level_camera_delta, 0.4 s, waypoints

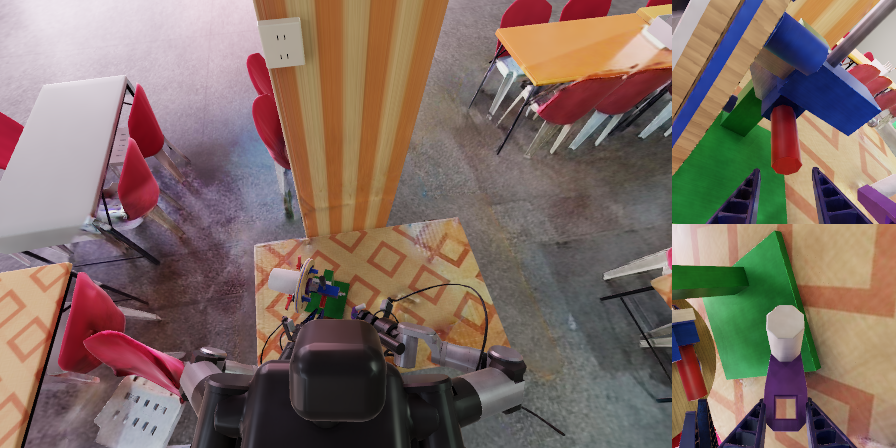R 55 1198 246, -47 73 50, 61 67 -41, 26. L -89 1200 270, 41 15 90, 72 -66 -22, 35. Camera 1314, -2 88 48, 100 2 0

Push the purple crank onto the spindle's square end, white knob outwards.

R499481534481532533474 L500500500500500500501
